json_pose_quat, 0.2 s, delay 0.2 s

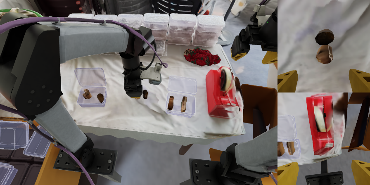R 286 -270 233, 14 -2 -99, -12 -99 0, 68. L 274 81 77, 8 -5 -100, -99 -11 -8, 64. Camera -83 7 548, 57 11 -82, 11 -99 -5
{"right": {"position": [0.286, -0.270, 0.233], "rotation": [0.005, 0.996, -0.058, 0.069], "gripper": 0.068}, "left": {"position": [0.274, 0.081, 0.077], "rotation": [0.011, -0.744, 0.666, -0.046], "gripper": 0.064}}

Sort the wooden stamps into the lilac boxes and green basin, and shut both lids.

{"right": {"gripper": 0.070}, "left": {"position": [0.276, 0.079, 0.044], "rotation": [0.004, -0.745, 0.667, -0.011], "gripper": 0.065}}
